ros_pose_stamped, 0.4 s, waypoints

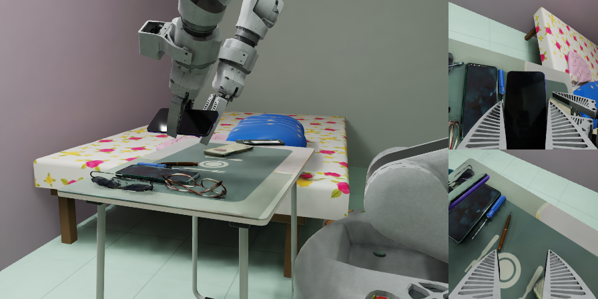R 579 57 64, 35 23 -91, 57 -82 1, 81. L 568 191 123, 42 -56 -72, -4 -80 60, 73. Camera 187 941 235, 35 -92 -21, -93 -36 1
right_pose: {position: {x: 0.5794, y: 0.0566, z: 0.0645}, orientation: {x: -0.932, y: -0.292, z: -0.208, w: 0.060}}
right_gripper: {position: 0.0809}
left_pose: {position: {x: 0.5681, y: 0.1907, z: 0.1232}, orientation: {x: 0.925, y: 0.049, z: 0.209, w: 0.312}}
left_gripper: {position: 0.0729}

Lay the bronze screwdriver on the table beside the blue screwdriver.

right_pose: {position: {x: 0.5647, y: -0.0035, z: 0.0721}, orientation: {x: -0.902, y: -0.378, z: -0.193, w: 0.077}}
right_gripper: {position: 0.0826}
left_pose: {position: {x: 0.5889, y: 0.1449, z: 0.1055}, orientation: {x: 0.950, y: 0.023, z: 0.221, w: 0.218}}
left_gripper: {position: 0.0497}
